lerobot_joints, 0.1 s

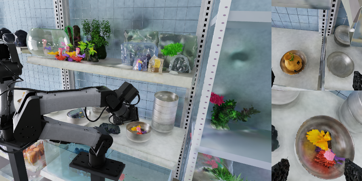R joints -37 29 26 -45 -22 -49, 193 -294 122, 72 -7 -69, 21 -93 31, 68. L joints 73 65 78 -76 54 60, 193 393 316, 85 1 -53, -1 -100 -2, 94. Camera -476 -515 507, 91 27 -31, 30 -95 5
{"right_j1.pos": -36.7, "right_j2.pos": 29.5, "right_j3.pos": 26.1, "right_j4.pos": -44.8, "right_j5.pos": -22.0, "right_j6.pos": -48.6, "right_grip.pos": 72, "left_j1.pos": 72.6, "left_j2.pos": 65.4, "left_j3.pos": 77.8, "left_j4.pos": -75.6, "left_j5.pos": 53.9, "left_j6.pos": 59.5, "left_grip.pos": 100}

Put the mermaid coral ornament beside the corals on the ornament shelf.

{"right_j1.pos": -49.1, "right_j2.pos": 46.4, "right_j3.pos": 28.8, "right_j4.pos": -40.7, "right_j5.pos": -38.5, "right_j6.pos": -70.2, "right_grip.pos": 72, "left_j1.pos": 72.6, "left_j2.pos": 65.4, "left_j3.pos": 77.8, "left_j4.pos": -75.6, "left_j5.pos": 53.9, "left_j6.pos": 59.5, "left_grip.pos": 100}
